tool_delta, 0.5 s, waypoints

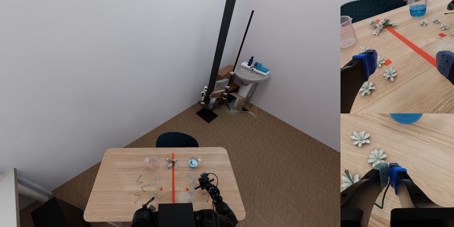R 216 1194 421, -32 67 68, 91 2 41, 3. L -98 1144 252, 50 13 86, 84 15 -52, 79. Camera 1249, -1 72 69, 100 2 0

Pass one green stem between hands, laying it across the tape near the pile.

R522429500526501476497 L510511544472486507470
